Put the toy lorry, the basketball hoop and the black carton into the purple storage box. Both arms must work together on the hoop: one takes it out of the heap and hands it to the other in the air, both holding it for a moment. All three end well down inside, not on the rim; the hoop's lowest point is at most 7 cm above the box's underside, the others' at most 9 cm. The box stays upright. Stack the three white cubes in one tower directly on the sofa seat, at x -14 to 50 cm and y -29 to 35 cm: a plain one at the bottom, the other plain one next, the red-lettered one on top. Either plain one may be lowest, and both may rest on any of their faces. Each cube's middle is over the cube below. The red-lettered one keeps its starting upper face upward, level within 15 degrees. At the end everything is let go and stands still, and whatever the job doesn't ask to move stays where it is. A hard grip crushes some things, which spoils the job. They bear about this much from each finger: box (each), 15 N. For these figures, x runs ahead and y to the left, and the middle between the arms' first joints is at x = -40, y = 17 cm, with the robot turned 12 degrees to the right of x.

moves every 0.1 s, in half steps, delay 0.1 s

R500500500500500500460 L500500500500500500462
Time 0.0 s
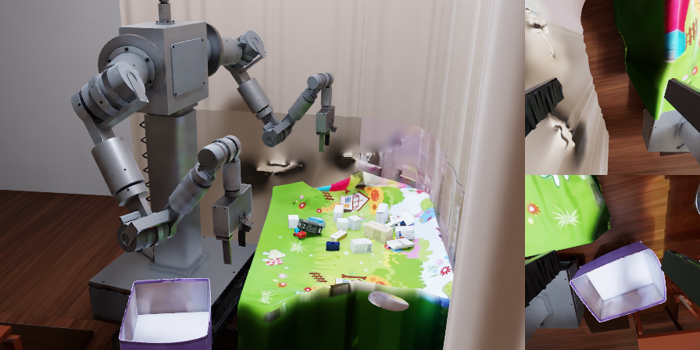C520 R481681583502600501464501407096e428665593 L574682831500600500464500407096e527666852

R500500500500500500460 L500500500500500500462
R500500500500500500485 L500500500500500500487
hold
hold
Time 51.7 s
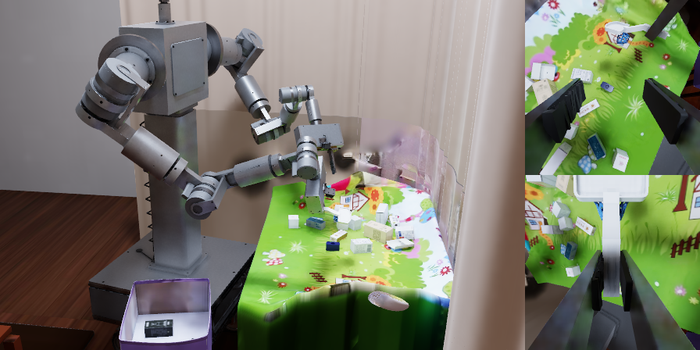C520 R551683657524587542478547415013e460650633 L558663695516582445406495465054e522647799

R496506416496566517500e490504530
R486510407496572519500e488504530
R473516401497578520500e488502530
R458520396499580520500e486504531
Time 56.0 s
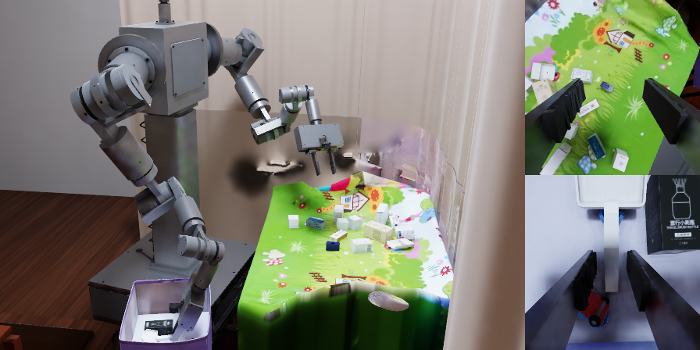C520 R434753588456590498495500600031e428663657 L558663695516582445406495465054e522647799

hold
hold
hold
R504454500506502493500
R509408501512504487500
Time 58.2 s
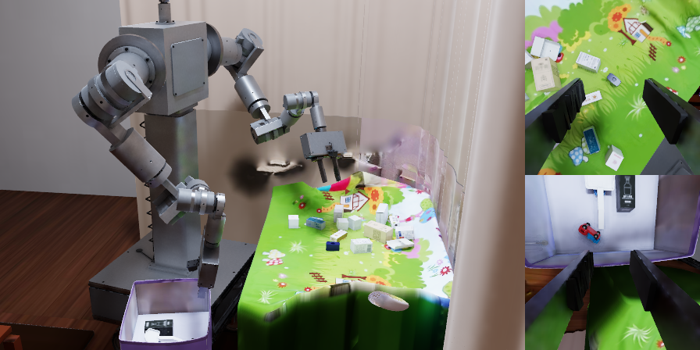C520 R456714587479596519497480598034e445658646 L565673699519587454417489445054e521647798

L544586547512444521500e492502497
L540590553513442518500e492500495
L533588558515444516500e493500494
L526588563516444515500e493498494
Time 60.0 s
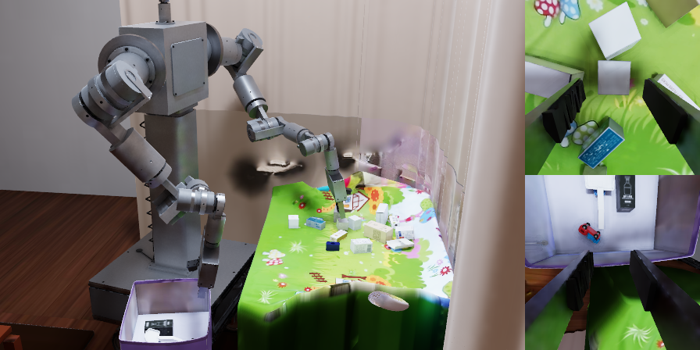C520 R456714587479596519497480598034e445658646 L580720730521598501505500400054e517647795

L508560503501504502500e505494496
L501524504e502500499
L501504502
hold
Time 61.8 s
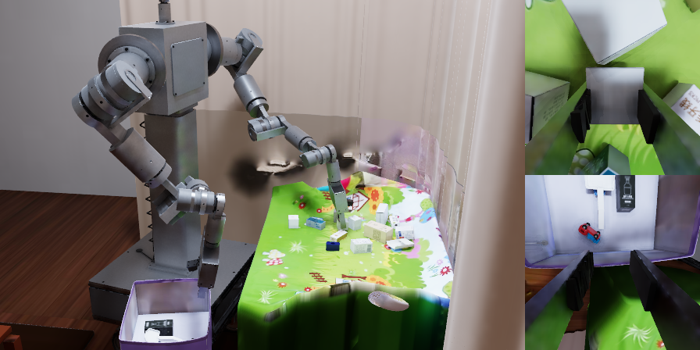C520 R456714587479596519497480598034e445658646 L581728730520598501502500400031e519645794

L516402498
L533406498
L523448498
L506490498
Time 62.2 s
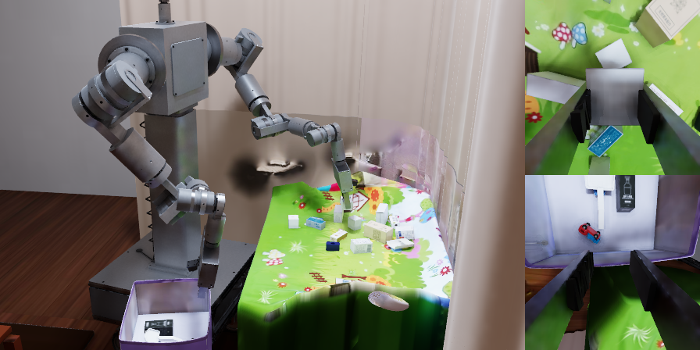C520 R456714587479596519497480598034e445658646 L585708730520598501502500400031e522643794

hold
hold
L503500501500504500500e501502504
L507502502500512500500e508504510
L510504505498520501500e514508520
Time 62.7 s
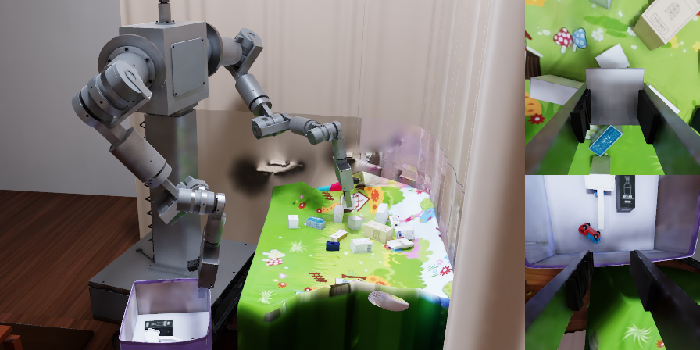C520 R456714587479596519497480598034e445658646 L586708730520598500499500400031e523643795

L516504509498530501500e520510529
L519504510498538501500e525510533
L517504511498544501500e528512539
L514506514500550500500e530512544
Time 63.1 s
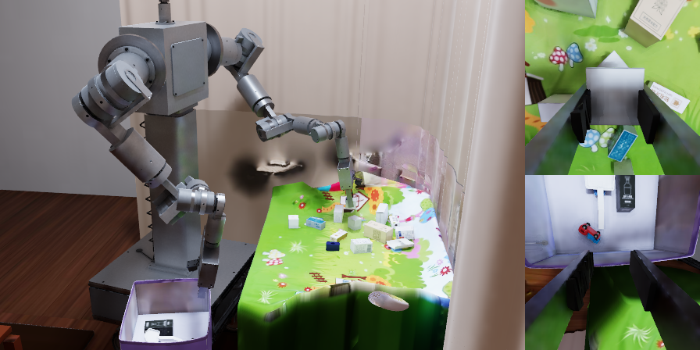C520 R456714587479596519497480598034e445658646 L589708731519598493473498404031e528645801

L512508515499552498500e531512548
L508510514497552499500e527512549
L502510516499550498500e527510548
L498510516499548498500e523508545
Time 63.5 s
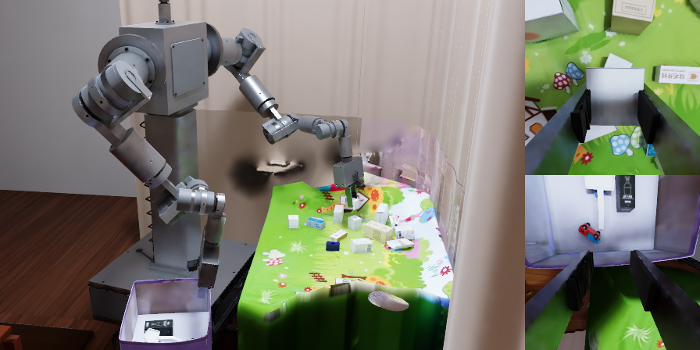C520 R456714587479596519497480598034e445658646 L591710734515598484437497423031e534648811

L493510515499542498500e520508542
L493510515499534498500e516506537
L494508511499526498500e512504525
L497504508499514498500e506502515
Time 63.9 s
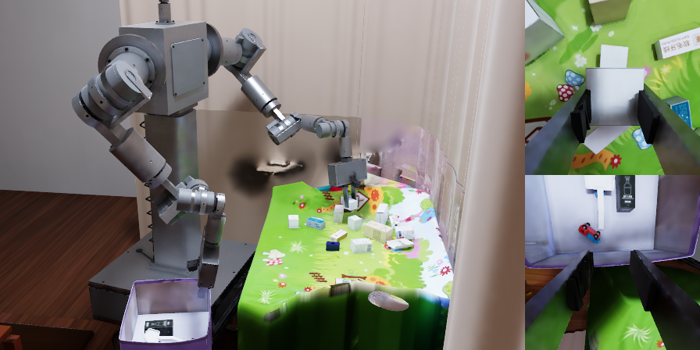C520 R456714587479596519497480598034e445658646 L589712736510597480416497445031e538649819

L499502503e502500506
hold
hold
hold
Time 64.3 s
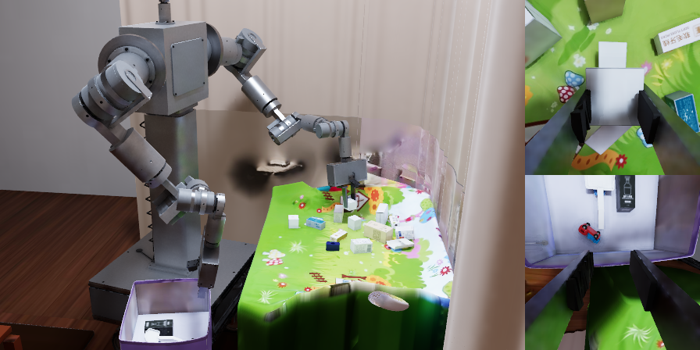C520 R456714587479596519497480598034e445658646 L589712737510597479414498449031e539649820

hold
L505504492
L510510481
L511510479501498502500
L513508478
L513508478498500501500
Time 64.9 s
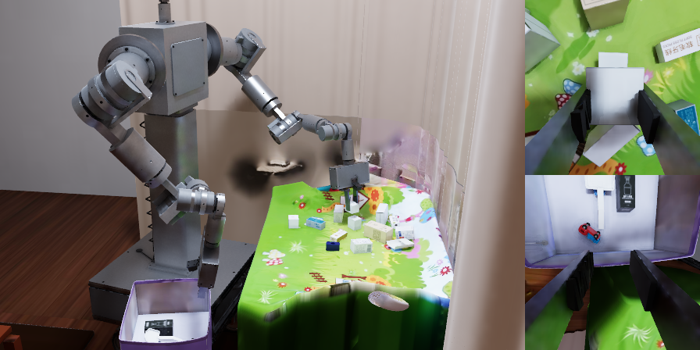C520 R456714587479596519497480598034e445658646 L591715733509597479415497448031e539647816

L513510478499498503500
L508506486
L502506495
L500514500
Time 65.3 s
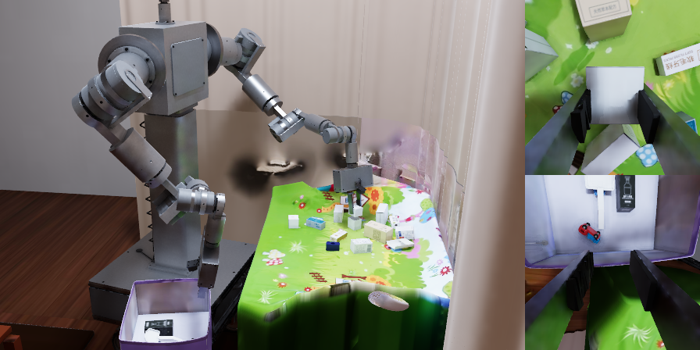C520 R456714587479596519497480598034e445658646 L593716730509597479415496447031e540643812

L498512501
L498510501
L500506500
L500504500
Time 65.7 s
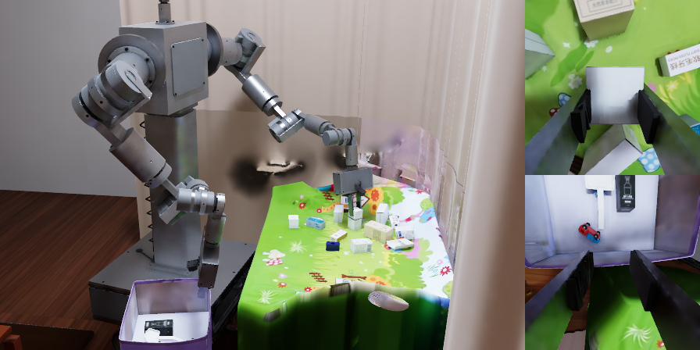C520 R456714587479596519497480598034e445658646 L593719730509597479415496447031e539644811

L499502498500500500524
L497500499500500500524
L500500500500500500506
hold
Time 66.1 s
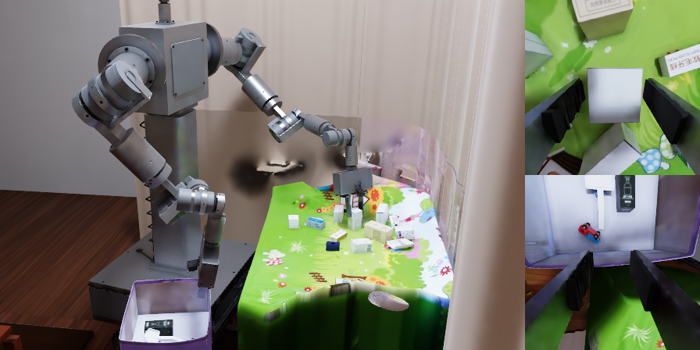C520 R456714587479596519497480598034e445658646 L593719729508597479415496447055e539644811

hold
hold
L498458501
L498416501
L475418501
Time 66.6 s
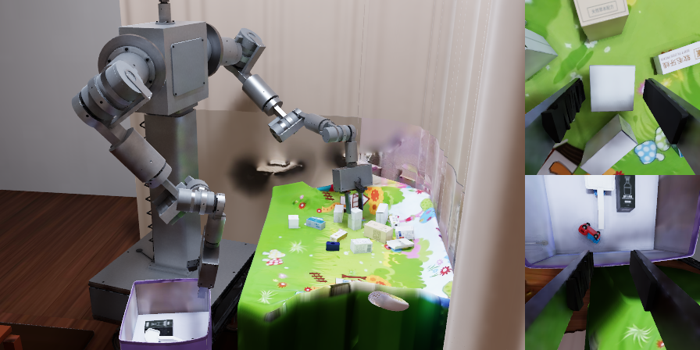C520 R456714587479596519497480598034e445658646 L592713730508597479415496447055e540644812

L446430504
L436438505
L434440506
L463468504
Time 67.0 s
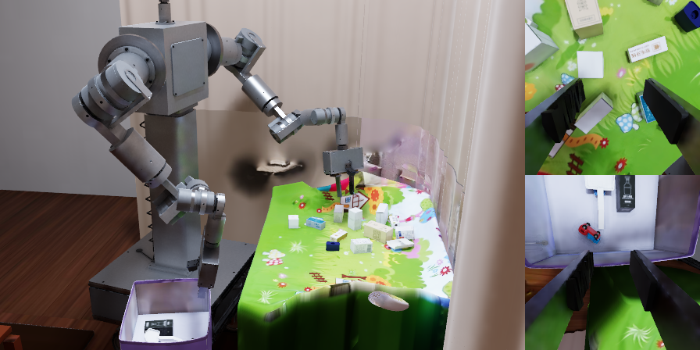C520 R456714587479596519497480598034e445658646 L581696731508597479415496447055e539646815

L491494499
hold
hold
L445532502508520499500e480514499
L320596511529564502500e438542494
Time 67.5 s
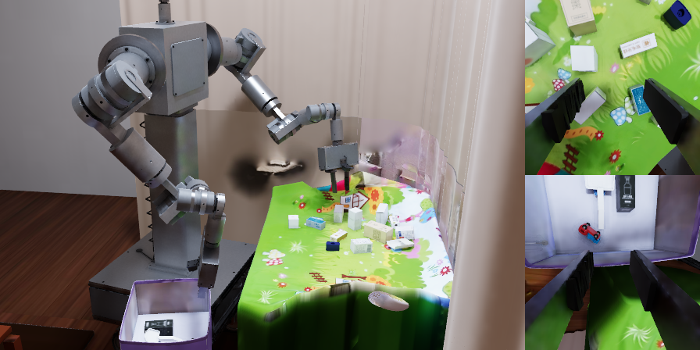C520 R456714587479596519497480598034e445658646 L576695731508598480413497450055e536648815

L235632529541594506500e406556489
L283598532530576506500e421544494
L408538516510530503500e466518500
L484506502
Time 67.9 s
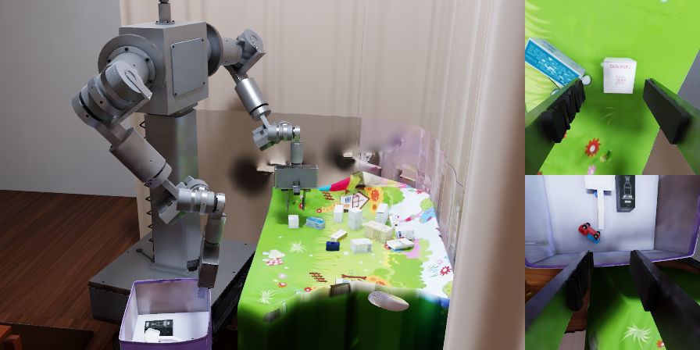C520 R456714587479596519497480598034e445658646 L534716736500600500400500500055e523656814

hold
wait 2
L502528499e496502500
L504584499e487510505
L503592503502502499500e485510506
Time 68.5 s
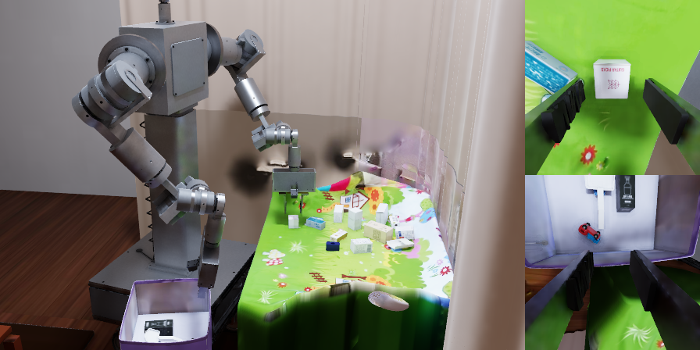C520 R456714587479596519497480598034e445658646 L533722735500600499400500501055e522657815

L501544508e494504502
L501508502
hold
hold
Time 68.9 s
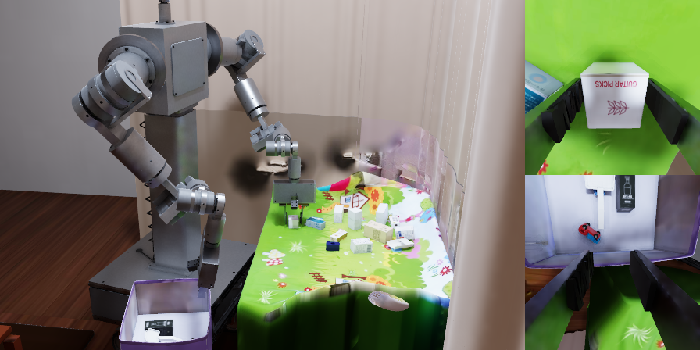C520 R456714587479596519497480598034e445658646 L533730736500600500400500502055e520658815

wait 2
L500500500501500502475
L500500500501500502475
L500498500500500500492
hold
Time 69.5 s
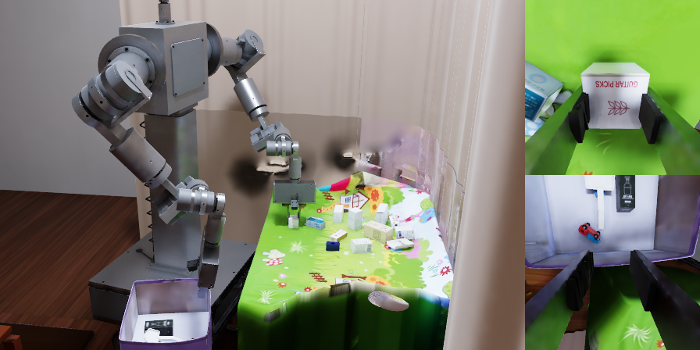C520 R456714587479596519497480598034e445658646 L533730736500600500400500502033e520658815

hold
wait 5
L502462499
L504422499
L528422496
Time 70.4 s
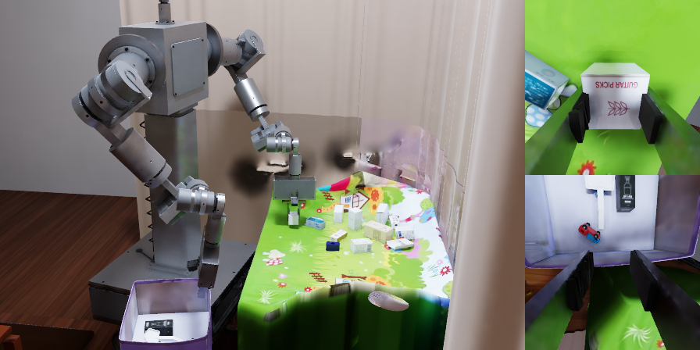C520 R456714587479596519497480598034e445658646 L533724736500600501400500502033e522657815

L551432493
L563436491
L567442491
L567442491
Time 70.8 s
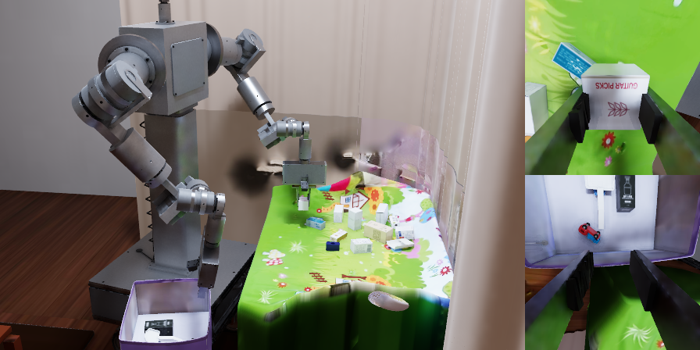C520 R456714587479596519497480598034e445658646 L544709735499600501400499502033e529651812

L567440491
L539466496
L508492499
hold
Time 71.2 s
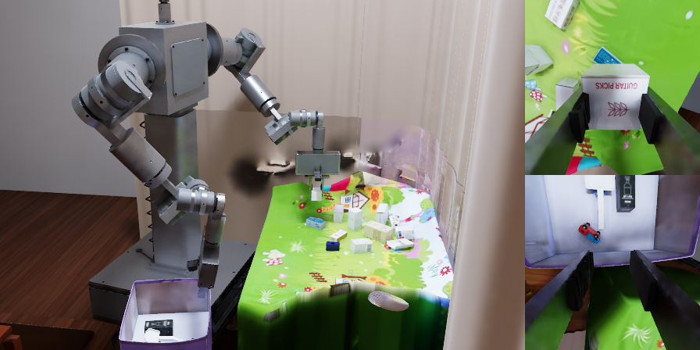C520 R456714587479596519497480598034e445658646 L555700734500600500400500502033e536644809

hold
L516502498500494500500e504496499
L558506495500476500500e514482491
L603510495499456498500e526466484
L629510502497444499500e531456482
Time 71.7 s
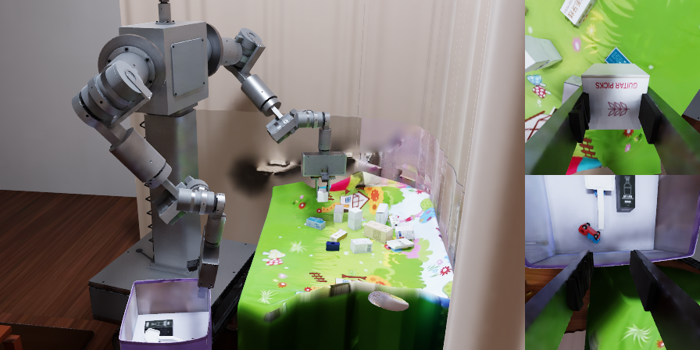C520 R456714587479596519497480598034e445658646 L563702733500600500401500488033e538642807

L628506511497444499500e531454480
L606506515500452500500e525456482
L563502512500472500500e517470487
L523498504500490500500e506492498
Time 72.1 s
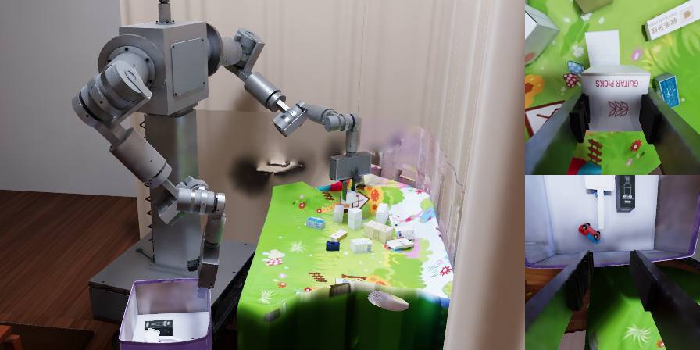C520 R456714587479596519497480598034e445658646 L588704736500600499412500452032e543633804

L504500500
hold
hold
hold
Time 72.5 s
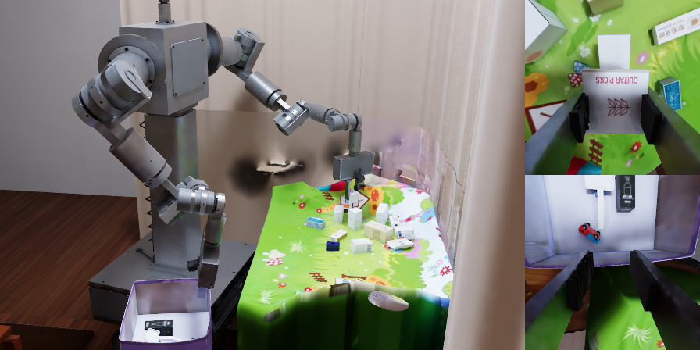C520 R456714587479596519497480598034e445658646 L590704736500600499413500450033e544632803

hold
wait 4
L502502495495500498500
L506504489490498495500
L505506492492498495500
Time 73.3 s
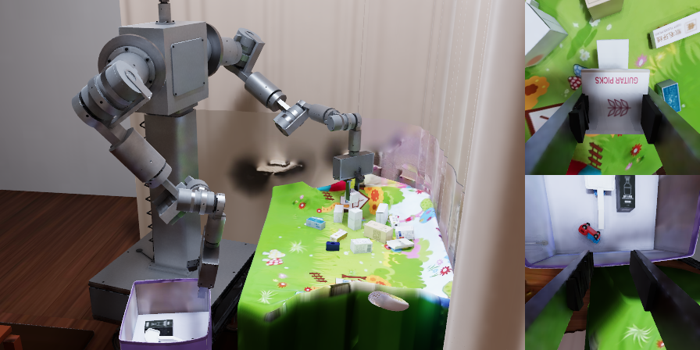C520 R456714587479596519497480598034e445658646 L590704735501600496414499450033e544633804

L505506492492498497500
L505504492492498497500
L504504494494500496500
L502504495
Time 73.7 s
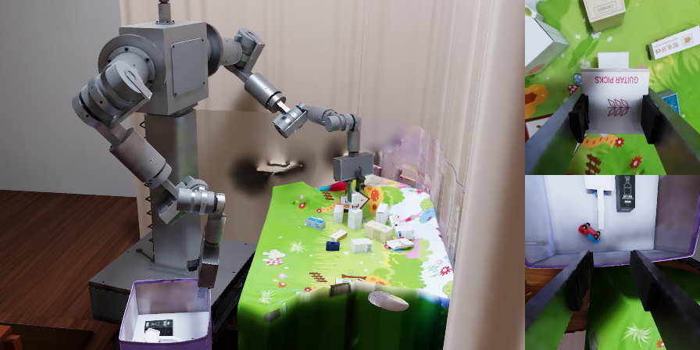C520 R456714587479596519497480598034e445658646 L591705733505599490414499449033e544636807

L503504497497498497500
L502504495
L501506497497500499500
L503504497496500500500
